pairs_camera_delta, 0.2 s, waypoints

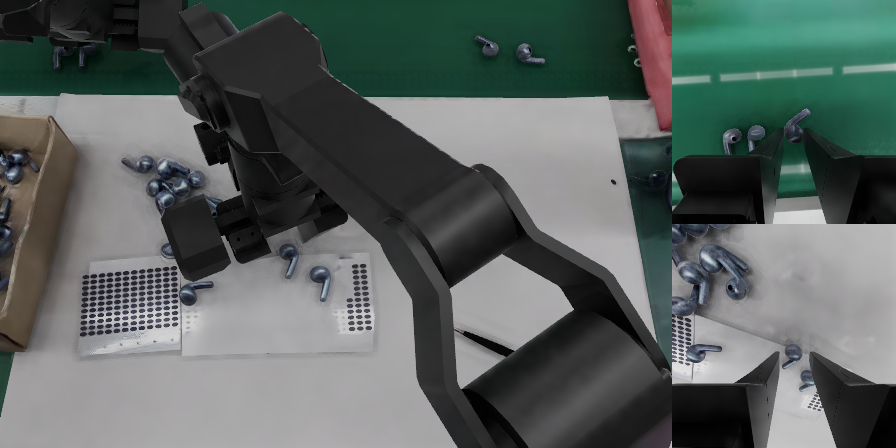R -45 16 632, 0 43 90, 91 -37 17, 27. L -237 -206 741, 3 -6 100, 100 7 -3, 15. Camera 630, 0 -42 -91

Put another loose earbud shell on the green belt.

R: position x=+0 y=+3 z=+6 rotation rx=-0.3 ry=+0.1 rz=+0.1 grip=+1 | L: position x=+0 y=+5 z=+11 rotation rx=-0.2 ry=-0.1 rz=-0.2 grip=-7
